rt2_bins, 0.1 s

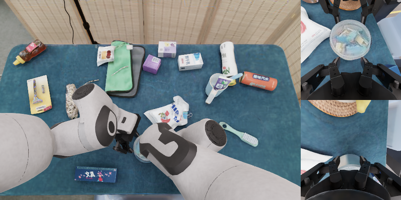R 319 -74 55, -4 37 -93, -92 35 18, 55. L 360 34 57, -28 -35 -89, -93 34 16, 55. Camera 233 -33 834, 37 0 -93, -1 -100 0

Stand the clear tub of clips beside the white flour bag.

0 128 128 125 128 128 128 89 128 128 125 128 128 128 91
